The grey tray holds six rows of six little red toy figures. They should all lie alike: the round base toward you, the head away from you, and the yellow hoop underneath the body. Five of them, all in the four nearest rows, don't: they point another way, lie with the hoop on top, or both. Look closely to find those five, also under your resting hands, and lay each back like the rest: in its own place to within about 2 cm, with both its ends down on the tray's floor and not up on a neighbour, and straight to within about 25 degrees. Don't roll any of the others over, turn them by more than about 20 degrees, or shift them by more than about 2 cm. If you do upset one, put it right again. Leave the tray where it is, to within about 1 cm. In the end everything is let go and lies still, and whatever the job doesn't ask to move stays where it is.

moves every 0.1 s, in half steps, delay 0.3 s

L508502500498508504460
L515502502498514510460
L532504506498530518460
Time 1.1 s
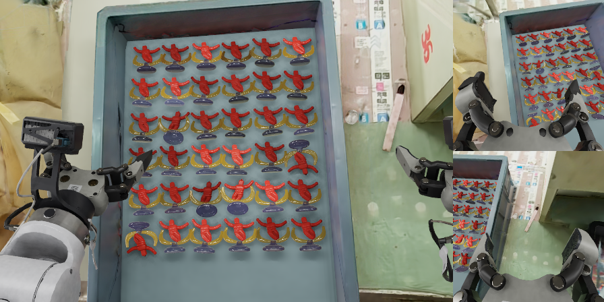C576 R557673292488556582599503513121e568671169 L437670293513556582599499486121e427667171

L548506505498544527460
L559508508497554535468
L569510510498564540482
L570512511504566540495
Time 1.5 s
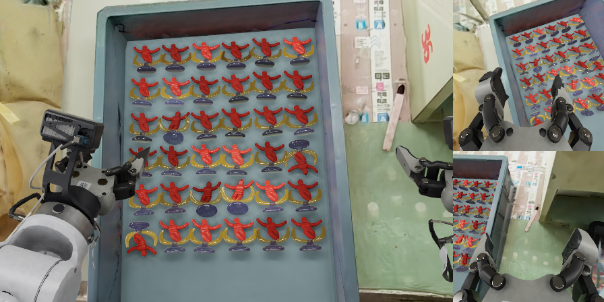C576 R557673292488556582599503513121e568671169 L444671294522560577593510465062e421666175

L567516511507566537500
L572520510508568536500
L569522513510568537500
L567526511513566537500e451450583
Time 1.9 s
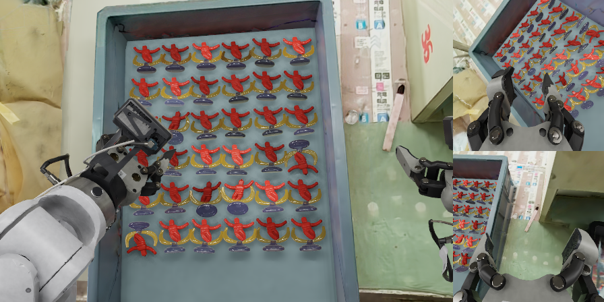C576 R557673292488556582599503513121e568671169 L459674295538568563560534427045e411662188

L566528513515566537500e454442586
L560536509515568540500
L563538510515566537500
L562540511515566537500
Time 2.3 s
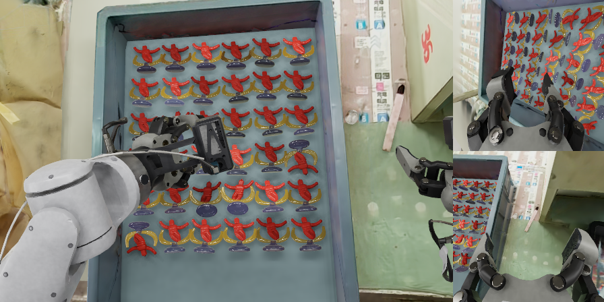C576 R557673292488556582599503513121e568671169 L474679297547574548507551414045e404653204

L556544511515568540500e503394612
L553546513515568540500
L556546514514570539500
L560548512513568534500
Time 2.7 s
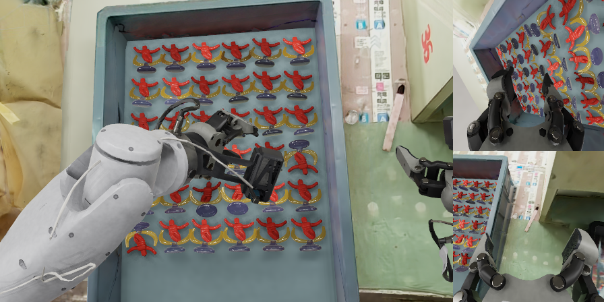C576 R557673292488556582599503513121e568671169 L488686298548581534460555427045e402640221

L556548514511568533500e600412576
L542548510507556529500e597432555
L528542515509544524500
L514532509505526514500
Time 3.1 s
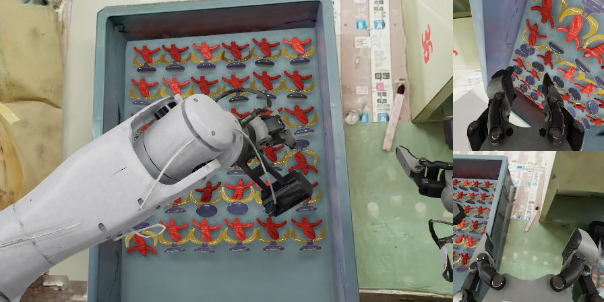C576 R557673292488556582599503513121e568671169 L503698299541590517416544469045e416622240

L508522503502512509500
L501512504
L503504500
hold
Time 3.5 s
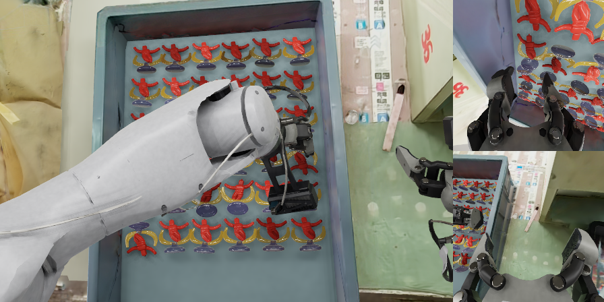C576 R557673292488556582599503513121e568671169 L507705300533594513407534490045e429616245

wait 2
L503508500
L506516503
L511532503
L515544505
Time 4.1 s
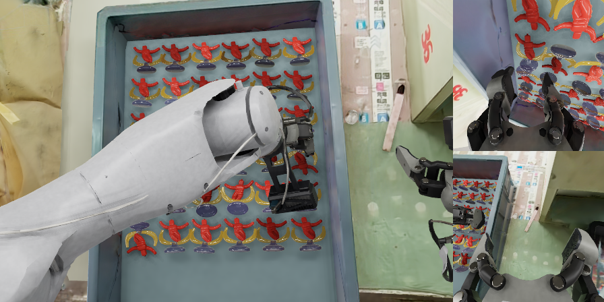C576 R557673292488556582599503513121e568671169 L507706301533594513406534491045e432616245

L513538502
L507528502
L503514500500500500495
L500506497500500500495
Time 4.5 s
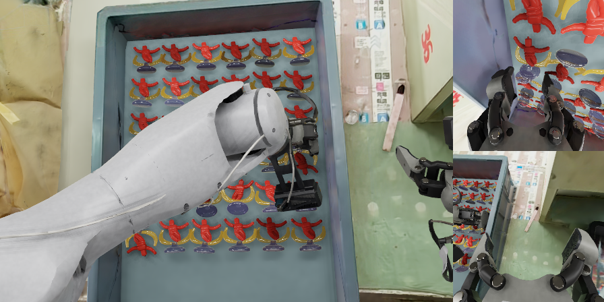C576 R557673292488556582599503513121e568671169 L510712302533594513406534491045e436619245

L497504500500500500492
L494504500500500500492
L494504500499500501492
L494506500499498501492
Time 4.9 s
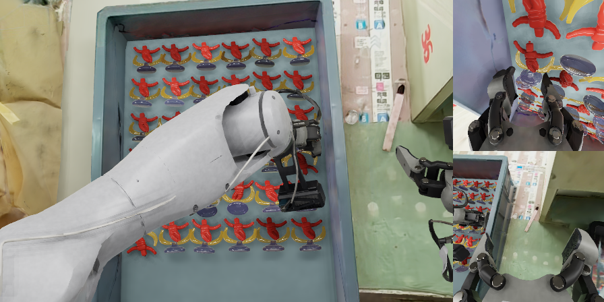C576 R557673292488556582599503513121e568671169 L511713302533593513407535492039e438620244

L497502500500498500492
L501502499500500500492
L500502497500500500495
L500500497500500500495
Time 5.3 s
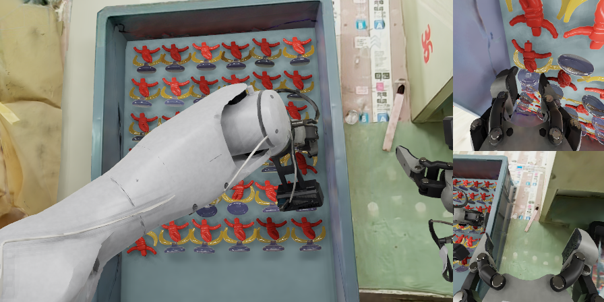C576 R557673292488556582599503513121e568671169 L510714302533594513406534491032e438621244

L501500499500500500506
hold
hold
L501492499
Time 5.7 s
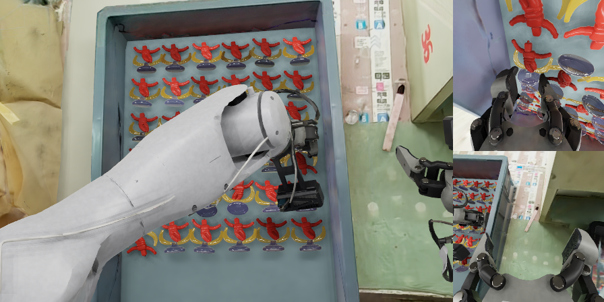C576 R557673292488556582599503513121e568671169 L510714302533594513406534491032e438621244

L501484499
L500464500
L500446506499498499500
L493438498494486500500
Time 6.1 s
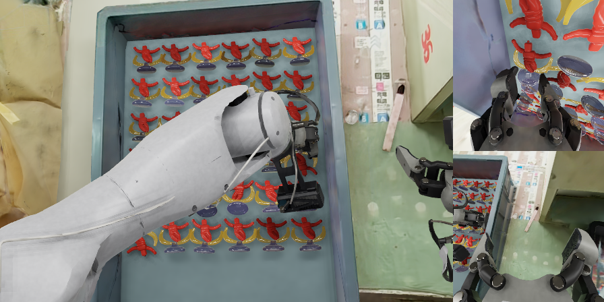C576 R557673292488556582599503513121e568671169 L510714301532594512406533491032e437620244

L483438488489474502500
L476450471479458503500
L472458461473444506500
L477470448469436507500e494422517
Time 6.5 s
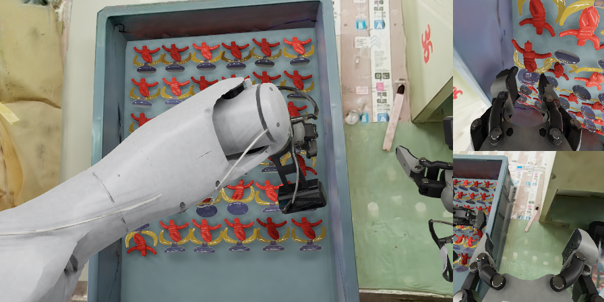C576 R557673292488556582599503513121e568671169 L507704299529595509407530479032e432616246

L464472443467426517500e502408517
L453474434464410525500e502416514
L447474419458396531500e504418510
L439474404456384538500e502420509
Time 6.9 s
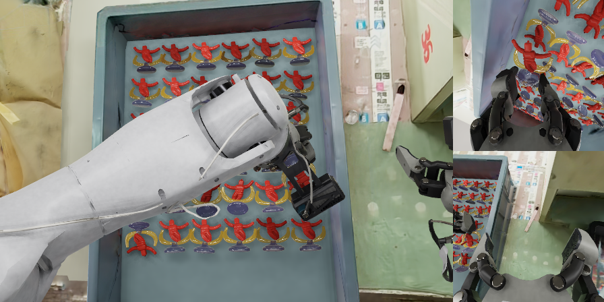C576 R557673292488556582599503513121e568671169 L505699291526597502420523445032e429610247

L428476390453374543500e500428506
L417478375453366549500e491438502
L406482363453362555500e483452499
L401484357457364556500e476466498
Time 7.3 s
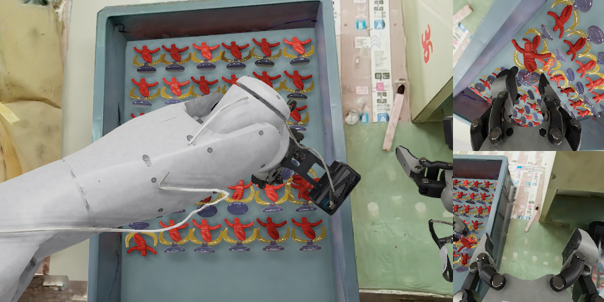C576 R557673292488556582599503513121e568671169 L503696286521598500448511415032e428602248

L409486360465374554500e475476496
L430490380480394543500
L448496409494412535500
L460502428504424531500
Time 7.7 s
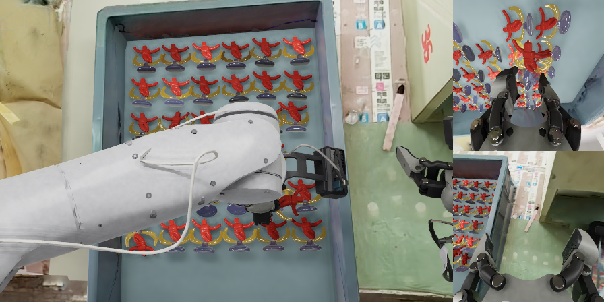C576 R557673292488556582599503513121e568671169 L491695268500599488524489404032e426597248

L467506438510428529500
L467510438515430525500
L469512436517432525500
L471514437519432523500
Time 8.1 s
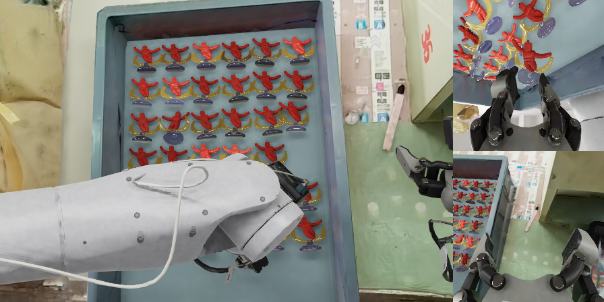C576 R557673292488556582599503513121e568671169 L481696252484598485578503438032e424595247

L454514447528422534500e622368496
L437520452534418540500e618394492
L425526455538414544500e612420489
L421526467535426544500e607434486
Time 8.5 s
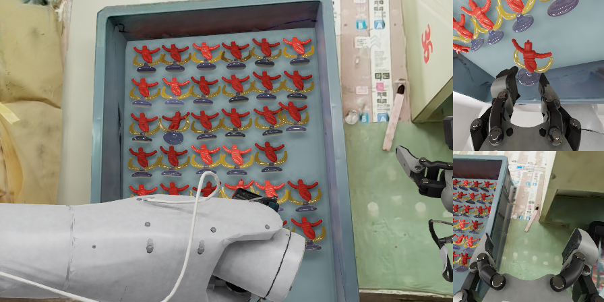C576 R557673292488556582599503513121e568671169 L481699240483597484594511468032e429591248

L420524478530440541500e600446484
L428514493524458535500e574460486
L449504504516478523500e544476489
L483498505507498507500
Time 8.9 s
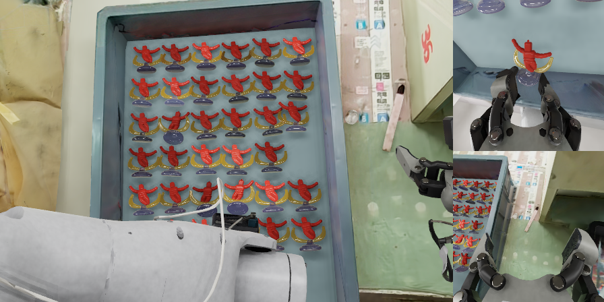C576 R557673292488556582599503513121e568671169 L477703232477596487597523500032e440582247

L500498506
hold
hold
hold
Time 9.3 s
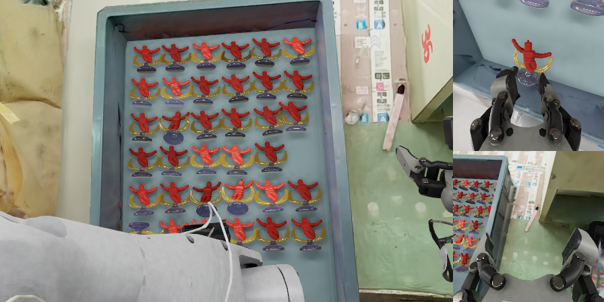C576 R557673292488556582599503513121e568671169 L471704232468594491594533511032e447579246

hold
hold
hold
hold
L501508499499498501500
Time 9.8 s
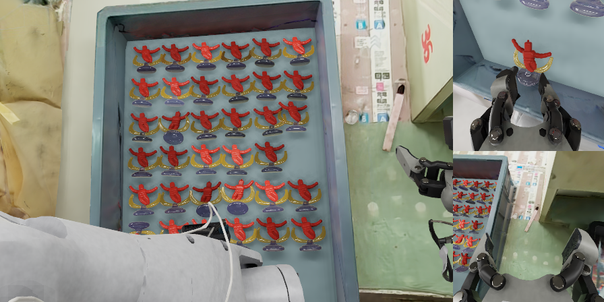C576 R557673292488556582599503513121e568671169 L471703233468594491594533511032e448579246

L503516497499496501500
L502532496499494501500e538510494
L502544496499492501500e544518495
L496542501
L497538500
L499526496
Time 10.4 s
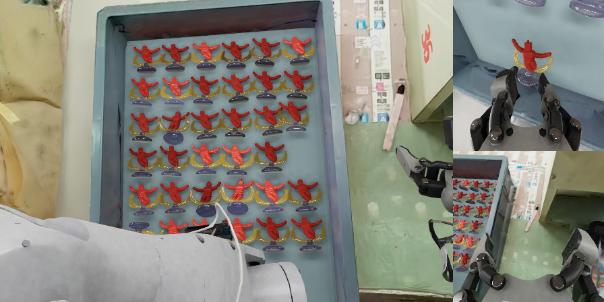C576 R557673292488556582599503513121e568671169 L472709233468594490593533514032e451581245

L499516496
L500508500500500500514
L500504503500500500510e513498496
L500502500500500500505e513496496
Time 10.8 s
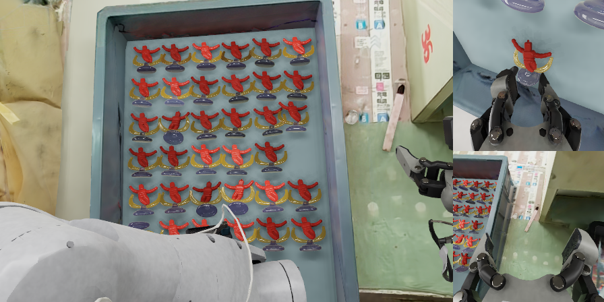C576 R557673292488556582599503513121e568671169 L471714232468594489593534515032e454585245

hold
hold
hold
hold
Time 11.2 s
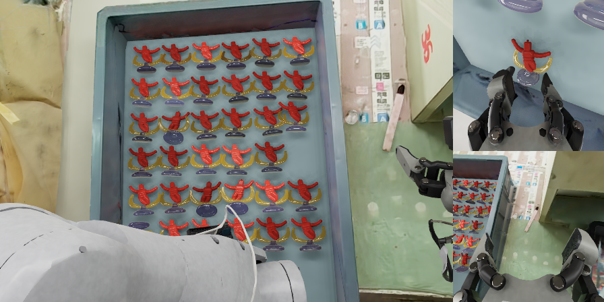C576 R557673292488556582599503513121e568671169 L471715232467594489593534515042e456585245

hold
L503492500
L506484503
L508468503502502493500
L510458502503502486500
L501456504510506466500
L493458504515508451500
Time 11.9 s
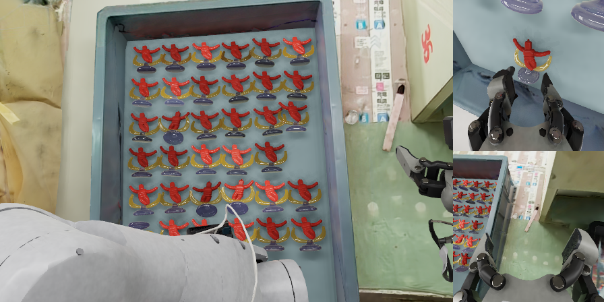C576 R557673292488556582599503513121e568671169 L472712233469595489593532515042e452581245

L473466495518508440500
L466476493523510430500
L461492484519508441500
L464506484515504454500
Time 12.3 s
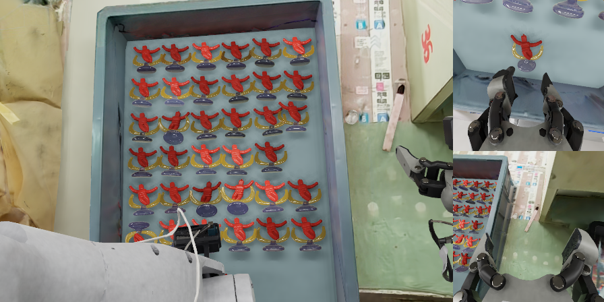C576 R557673292488556582599503513121e568671169 L473704235504600502599496510042e436573244

L475514488508502473500
L479516492503500489500e461528496
L494508497502500493500e476516498
L497504500
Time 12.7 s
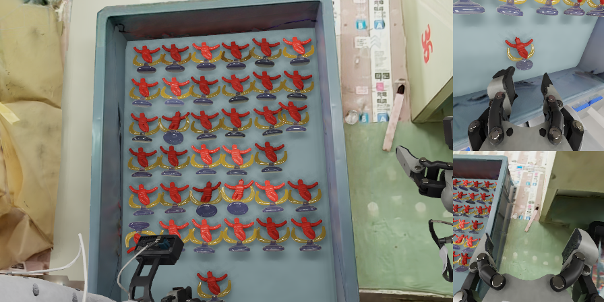C576 R557673292488556582599503513121e568671169 L467704233539591513592461502042e415574241

hold
hold
hold
L504510502
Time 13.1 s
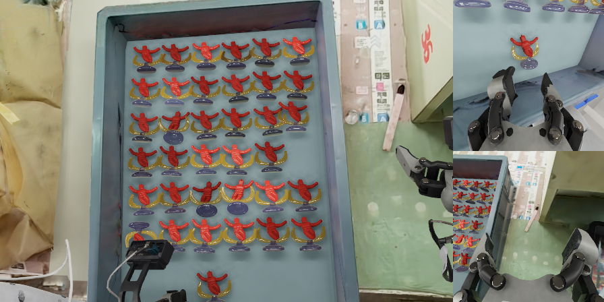C576 R557673292488556582599503513121e568671169 L467705232541590513591458502042e412577241

L508518500
L517534501
L521544502
L518538502
L513526502
L506514500499500501495
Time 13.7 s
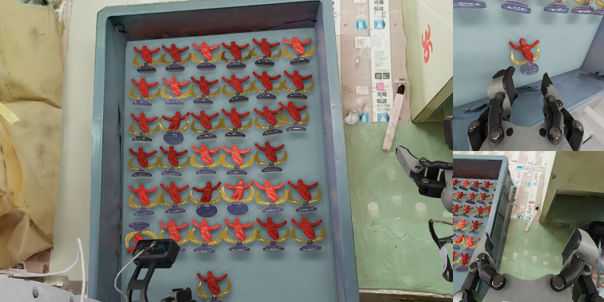C576 R557673292488556582599503513121e568671169 L469711233542590514591458502042e413582243

L503506500499500501495
L503500497500500500492
L501500499500500500492
L503500497500500500492
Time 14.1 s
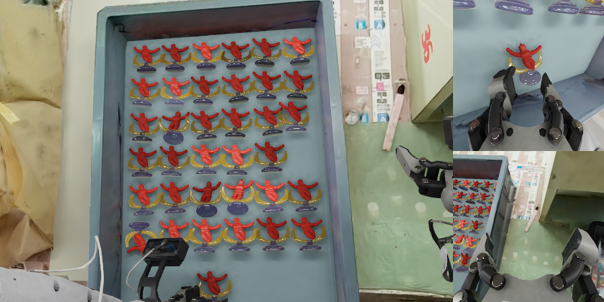C576 R557673292488556582599503513121e568671169 L471715234541590513591458502038e415586245

L501500499500500500492
L501500499500500500495
L501500499500500500495
L500500500500500500506
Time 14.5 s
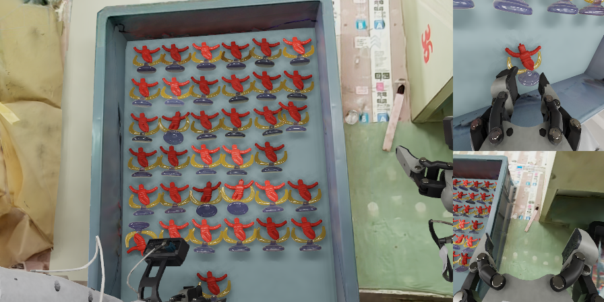C576 R557673292488556582599503513121e568671169 L471715234541590514591458502032e415586245

L499492499
L499484499
L500466503
L501452507
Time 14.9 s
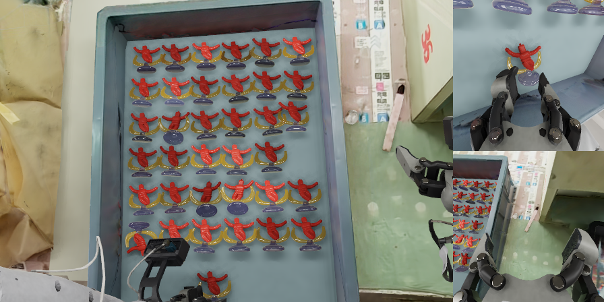C576 R557673292488556582599503513121e568671169 L471714233541590514591458502032e415585244

L516442526
L529436544
L551442573504502499500
L564450593e506472492
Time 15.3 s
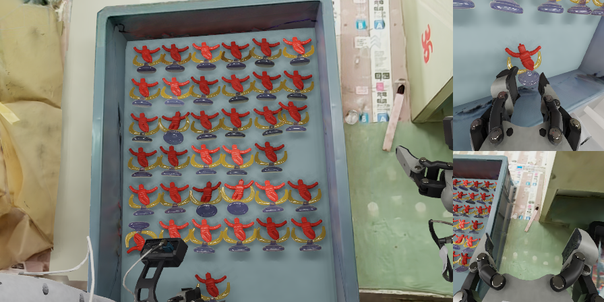C576 R557673292488556582599503513121e568671169 L472706234541591513591459503032e415578243

L576462609506504497500e515492502
L583468617506502497500
L583486617
L585496615504502499500e547538522
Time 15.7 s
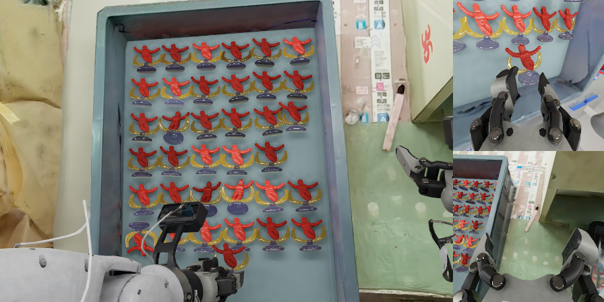C576 R557673292488556582599503513121e568671169 L483696251541590513591459501032e418572242

L580514611504502499500e547558525
L581524608503502497500
L567532588
L552532574504502499500
